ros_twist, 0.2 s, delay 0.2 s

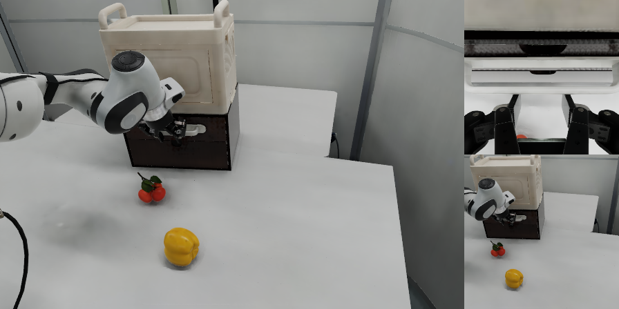R 829 -5 148, 46 16 -87, 31 -95 -1, 50. Camera 144 -566 662, 74 38 -56, 43 -90 -5

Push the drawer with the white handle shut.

twist: {linear: {x: -0.015, y: -0.004, z: -0.002}, angular: {x: 0.00, y: 0.00, z: 0.00}}
gripper: {position: 0.050}
